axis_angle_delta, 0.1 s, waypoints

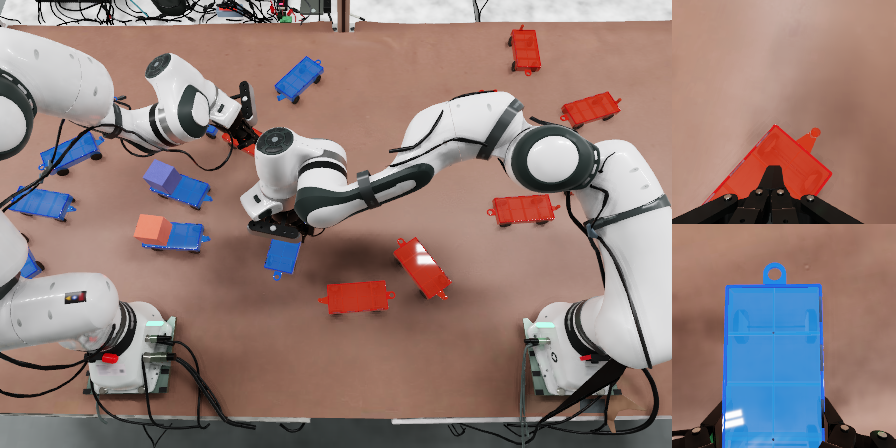R 235 151 57, -21 6 -98, 20 98 1, 72. L 516 252 60, 5 -40 -91, -99 -16 2, 0. Camera -93 17 1041, 34 1 -94, 0 -100 -1

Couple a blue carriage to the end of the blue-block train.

right position: 2.0 -1.0 5.0; rotation: -0.14 -0.02 -0.99 6.8; gripper: 3.2
left position: 0.3 -0.1 -0.9; rotation: 0.96 0.24 0.15 0.4; gripper: 0.0
